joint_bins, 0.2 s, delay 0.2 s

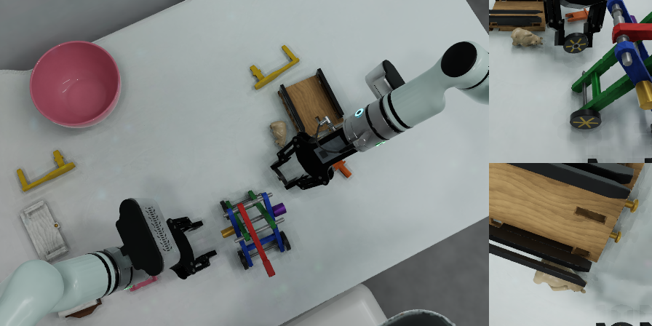R joints 30 97 -124 -38 118 59 44, 320 -121 34, 9 72 -69, -95 -15 -29, 32. L joints -42 -92 156 60 55 34 -86, 288 52 31, -1 -61 -79, -100 3 -2, 44. Camera 171 35 949, 21 -11 -97, -47 -88 0

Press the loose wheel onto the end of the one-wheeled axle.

135 138 132 155 134 137 136 0 128 128 128 128 128 128 128 184
